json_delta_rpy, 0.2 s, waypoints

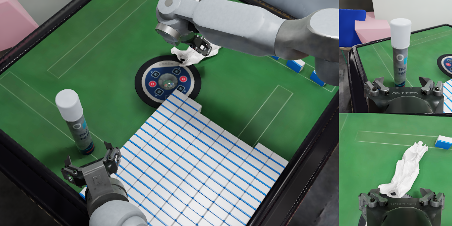R 643 -504 67, 18 -40 -90, -96 -28 -7, 93. L 557 -69 144, 79 -29 -54, -34 -94 0, 84. Camera 137 76 987, 36 -36 -86, -70 -72 0

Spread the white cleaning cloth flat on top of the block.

{"right": {"position": {"x": 9.7, "y": 21.3, "z": 0.0}, "rotation": {"roll": 0.8, "pitch": -0.3, "yaw": -6.2}, "grip": 1.00}, "left": {"position": {"x": 1.7, "y": 0.5, "z": 5.2}, "rotation": {"roll": -0.4, "pitch": -0.5, "yaw": 0.0}}}
